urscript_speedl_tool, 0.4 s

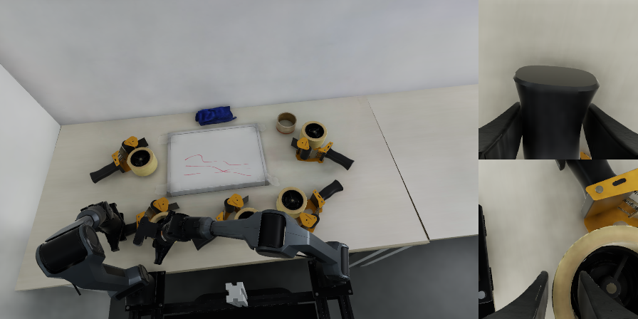R -282 917 223, -48 88 7, 15 0 99, 24. L -437 970 263, 0 100 -1, -27 1 96, 47. Camera 1001, -2 87 50, 100 2 0

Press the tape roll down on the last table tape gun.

speedl(in_tool([0.003, -0.001, -0.002, 0.01, 0.00, 0.01]), a=5) # right
rq_move(163) # right
speedl(in_tool([0.000, 0.000, 0.000, 0.00, 0.00, 0.00]), a=5) # left
rq_move(246) # left
